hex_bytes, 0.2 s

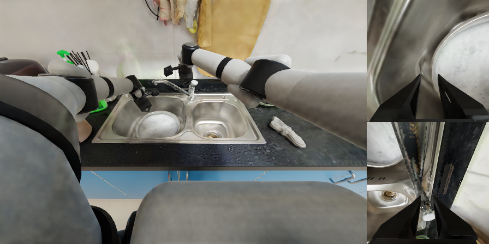R 6 323 623, -5 94 33, -11 -33 94, 28. L -234 467 569, 3 94 34, 63 25 -74, 37. Base. Camera 426, 0 72 70, 100 1 0

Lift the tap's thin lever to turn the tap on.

800800800800800800DC180080080080080080092A800800800
